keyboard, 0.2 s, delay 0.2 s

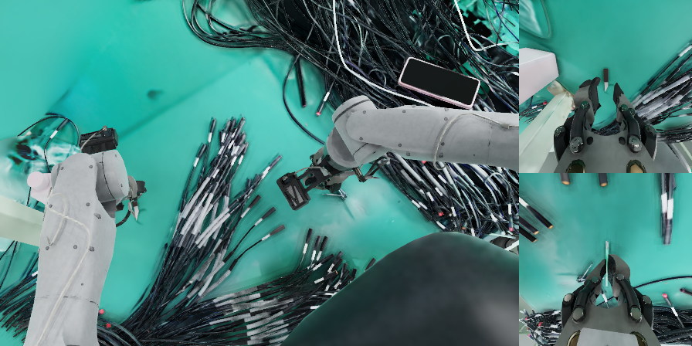R 121 1002 267, -24 96 -14, -49 0 87, 2. L -269 961 232, -4 99 15, 97 0 25, 22. Camera 1018, 0 96 28, 100 0 0

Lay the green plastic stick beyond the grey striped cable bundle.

R> a29 r31 w8 e9 j2 x2 L> d11 r20 s54
